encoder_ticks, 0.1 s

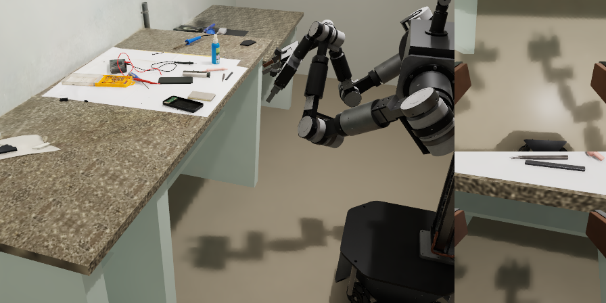R joints 143 -104 -102 -101 -4 97 3, 688 -146 61, 83 19 -52, 22 -97 0, 74. L joints -140 -116 143 -99 -3 133 -62, 596 104 58, 48 2 -88, 4 -100 0, 74. Torso joints 488. Base. Camera 223 1684 778, 28 -81 -51, -94 -33 0
3674,862,893,901,2001,3147,2084,74,457,723,3680,921,2015,3565,1346,74,488,0,0,2048

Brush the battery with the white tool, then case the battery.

3717,866,858,919,2015,3170,2130,74,397,725,3701,961,1919,3549,1271,74,488,0,0,2048
